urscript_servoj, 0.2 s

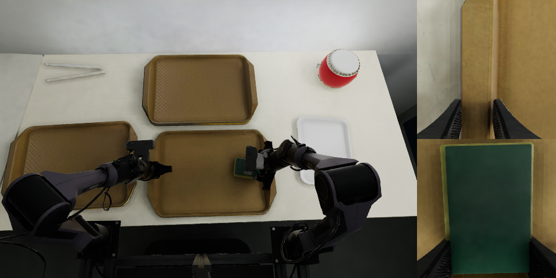R joints 4 103 -35 35 26 -104, 238 -201 23, 5 24 -97, 100 -9 2, 57. L joints -40 92 -30 20 18 -60, 217 166 38, 26 -7 -96, 7 -99 10, 27. Camera -12 -13 942, 36 -1 -93, 3 -100 2
servoj([0.0762, 1.7964, -0.6105, 0.6170, 0.4571, -1.8192]) # right
rq_move(111) # right
servoj([-0.6952, 1.6043, -0.5174, 0.3515, 0.3174, -1.0410]) # left
rq_move(186) # left

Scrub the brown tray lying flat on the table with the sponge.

servoj([0.1200, 1.7189, -0.4314, 0.7269, 0.3894, -1.9055]) # right
rq_move(215) # right
rq_move(255) # left
